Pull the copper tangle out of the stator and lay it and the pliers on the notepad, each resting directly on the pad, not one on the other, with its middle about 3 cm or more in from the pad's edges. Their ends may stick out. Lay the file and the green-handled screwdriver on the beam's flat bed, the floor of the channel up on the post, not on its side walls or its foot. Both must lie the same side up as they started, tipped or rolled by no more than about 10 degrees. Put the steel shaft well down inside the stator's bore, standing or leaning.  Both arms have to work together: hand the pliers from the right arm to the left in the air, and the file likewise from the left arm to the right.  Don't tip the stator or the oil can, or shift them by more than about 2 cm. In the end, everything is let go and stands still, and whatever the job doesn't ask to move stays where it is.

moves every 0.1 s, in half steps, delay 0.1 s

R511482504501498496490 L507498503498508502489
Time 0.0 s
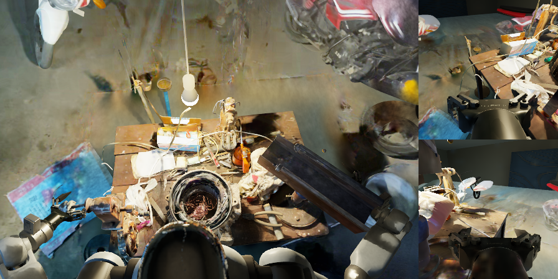C563 R633775361451528583586499551103e606744237 L375768330530555578593501463102e397743197

R522466508503496491490 L514494508499518504489
R528438517501492486483 L521492513497528509481
R526426522499492484488e560432503 L525492514497532509486e415444511
R514410530494490481483e567412500 L530488519498536511480e404432517
R495416529486486476489 L531494517494538511486
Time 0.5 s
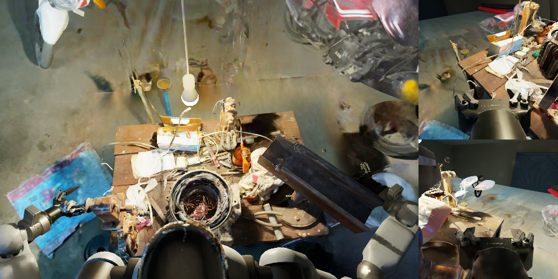C563 R639760365450534580583490556082e614734239 L381765333544559568581506442077e384735202

R474410535481486475483 L538490520496538511481
R462410537479486475488 L539488525498538511487
R446416536478486478492e550394519 L546488528498538511492e417428558
R439422533478486478500e547380524 L548484532496538511500e414414566
R430434527475486476500 L554490529494538511500
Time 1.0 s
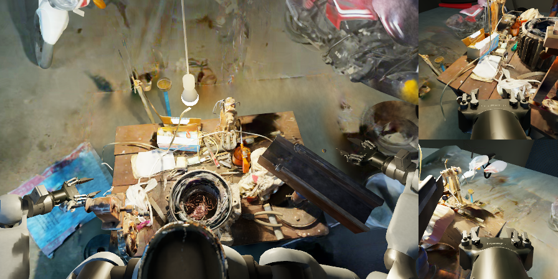C563 R629738374451557566573486566065e626708245 L393761340558566548556511418059e364720217

R425436526473486476500 L561486534494538511500
R419438523474484478500 L570482538494538511500e436404609
R422440520473484476500 L575480543494538511500e441376624
R420450508473482476500 L583484542492538512500
R417454503475482474500 L587482543490538512500
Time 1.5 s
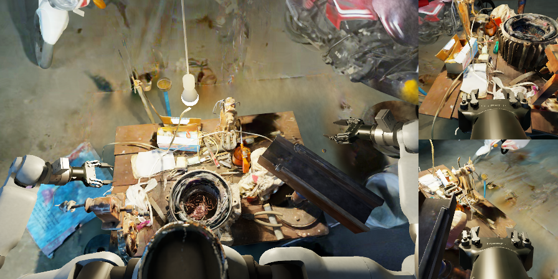C563 R610721379456578545562490578065e630673255 L414756350565573523524510403059e351693245

R413460491478480478500 L590480539492538512500
R407456482480476481500 L591482532492538512500
R409464468483476483500e459406532 L588484517494538509500
R409470459485474484500e457412520 L586478513497538509500
R417482444488474488500 L581480500499538506500
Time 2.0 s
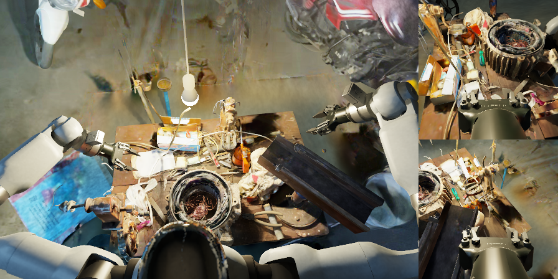C563 R587712373463590523544495590065e622647265 L438750357562579497488506401059e357659281

R418488438490476492500 L579480490501540504500
R421496431491480496500e478458480 L574484481502540502500
R420500429493480497500e475454476 L571486477504538501500
R426506426493482497500 L568490470504538501500
R425508422494484499500 L569494463504540501500
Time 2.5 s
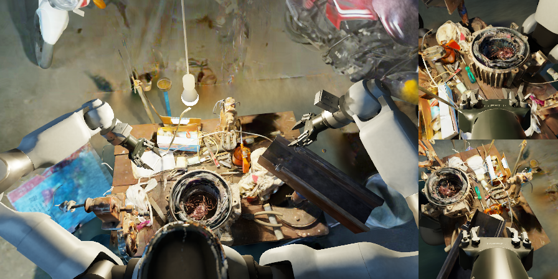C563 R567710357464593510527500596065e616636262 L458746351556580479455508411059e370651299

R423510422494488499500e483470473 L568498457504542501500
R423512424492488499500e475460474 L565500456505540503500
R431522423491490497500 L563502454505540503500
R431530423494492499500 L564504452504540501500
R439544420496492499500e487480472 L563508452506540501500
